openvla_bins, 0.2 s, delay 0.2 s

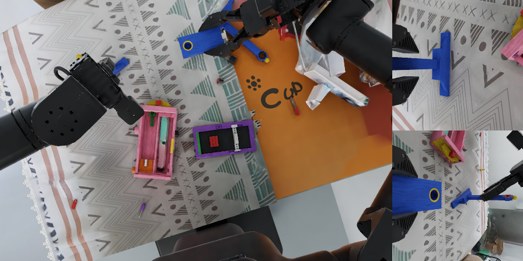R 27 -248 717, -84 23 49, -27 -96 -1, 56. L -266 -162 694, -33 -38 86, -76 65 -1, 39. Camera 808, 1 1 -100

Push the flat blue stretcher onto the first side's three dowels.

128 128 128 128 128 128 37 127 128 127 128 128 127 0
